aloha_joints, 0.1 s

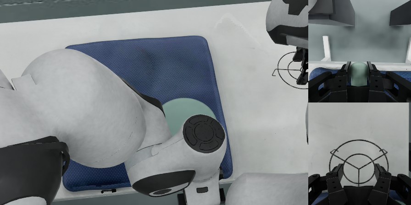R joints -20 -16 -3 -154 -1 138 33, 367 -403 184, 0 0 -100, -99 16 0, 56. L joints -41 5 -23 -158 16 164 56, 158 -115 58, 5 -2 -100, 0 100 -2, 28. Camera -121 7 984, 48 -6 -87, -13 -99 0
[-0.719, 0.094, -0.407, -2.752, 0.272, 2.868, 0.974, 0.33, -0.348, -0.282, -0.047, -2.688, -0.022, 2.403, 0.568, 0.66]

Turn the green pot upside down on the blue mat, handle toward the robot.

[-0.733, 0.127, -0.382, -2.745, 0.334, 2.891, 0.924, 0.00, -0.348, -0.282, -0.047, -2.688, -0.022, 2.403, 0.568, 0.19]
